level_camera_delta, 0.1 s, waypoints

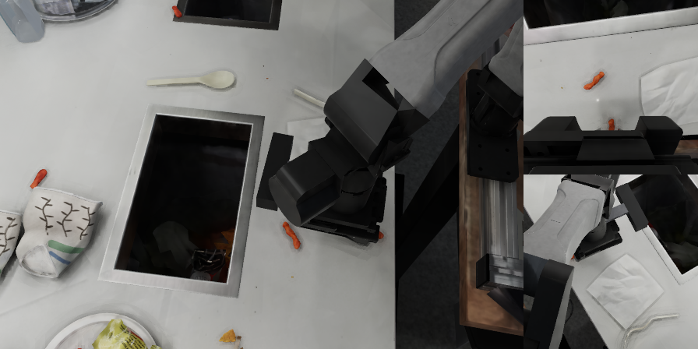R 141 627 251, -1 100 -1, 22 1 97, 33. Camera 650, 0 88 47, 100 0 0

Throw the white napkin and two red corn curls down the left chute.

R503509502502501497501
